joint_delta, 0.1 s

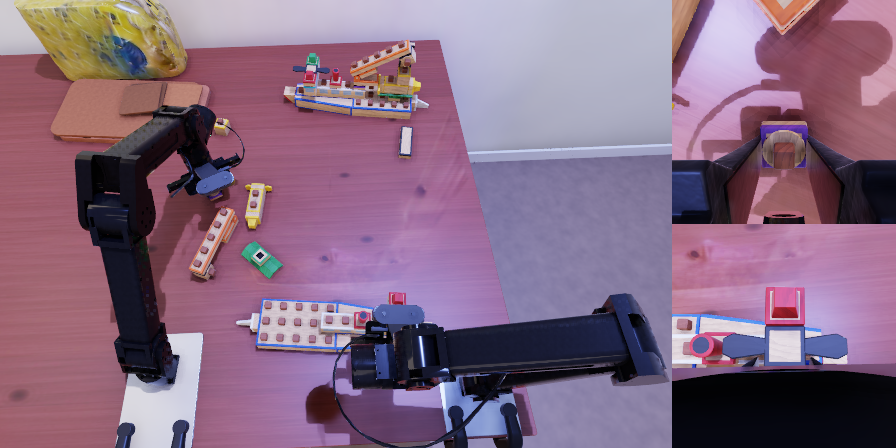R joints 93 66 45 -71 30 94, 74 -145 91, 50 0 -87, -1 -100 0, 49. L joints -5 127 96 -60 1 145, 414 279 19, -1 0 -100, -53 85 0, 31. Camera -110 -43 851, 47 2 -88, 4 -100 0

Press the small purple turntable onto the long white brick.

R521507572404496564501 L488455520435500460469
